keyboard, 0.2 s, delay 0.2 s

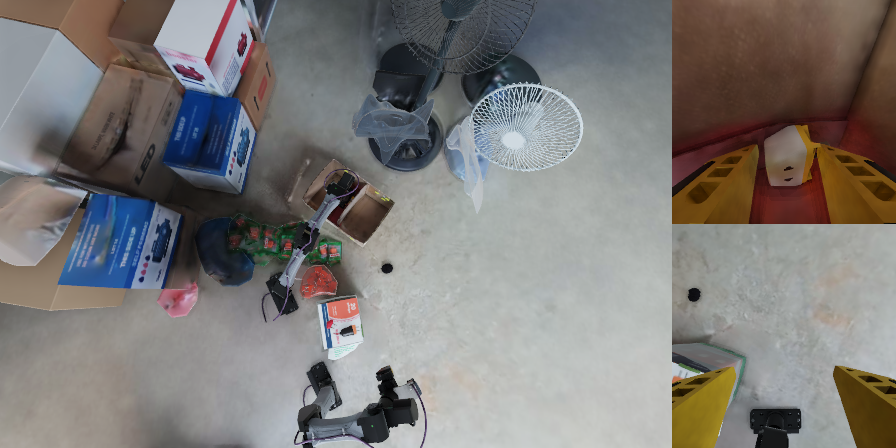R 220 1145 -320, 43 88 21, 45 0 -89, 93. L 57 1421 478, 24 95 18, 58 -29 76, 54. Camera 1452, 0 97 23, 100 0 0

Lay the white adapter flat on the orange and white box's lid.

L> r1 w1 x49
